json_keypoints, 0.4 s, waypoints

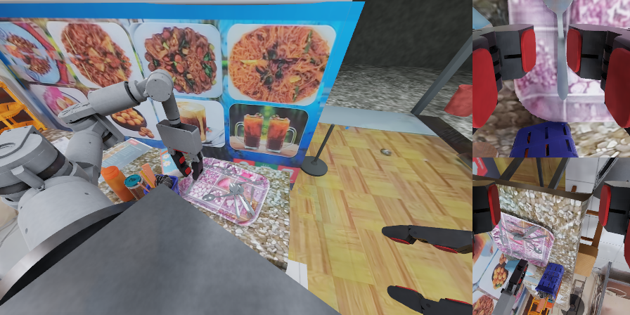R 437 -221 212, 8 62 -78, -91 -27 -31, 106. L 432 523 47, 0 -4 -100, 15 -99 4, 41. Base. Head 35 43. Camera 123 32 665, 60 42 -68, 58 -82 0
{"right": {"points": [427.5, -295.3, 305.8, 495.0, -204.4, 231.4, 380.0, -238.0, 192.5]}, "left": {"points": [431.8, 528.6, 166.9, 436.5, 492.9, 48.4, 427.3, 553.5, 45.7]}, "base": [0.0, 0.0, 0.000], "head": [0.610, 0.750]}

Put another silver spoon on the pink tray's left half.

{"right": {"points": [431.8, -208.2, 239.8, 505.3, -103.9, 194.0, 381.2, -102.0, 172.4]}, "left": {"points": [443.5, 464.8, 202.6, 428.4, 400.1, 84.5, 456.9, 522.7, 80.8]}, "base": [0.0, 0.0, 0.002], "head": [0.607, 0.749]}
